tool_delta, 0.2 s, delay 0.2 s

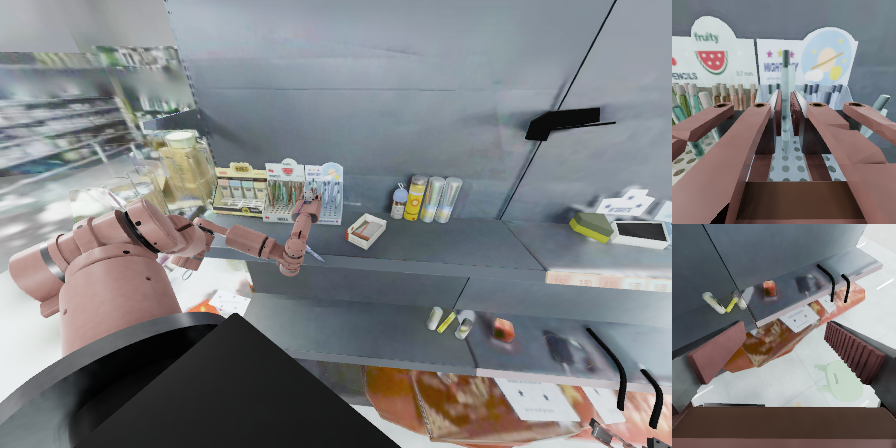R 684 745 156, 39 69 61, 83 3 -56, 81. L -87 406 793, 7 0 100, 100 0 -7, 9. Base. Head 34 34. Camera 529, 0 58 82, 100 0 0

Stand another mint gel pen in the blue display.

R500500500 L480497501501500500497 B500500500 E500500
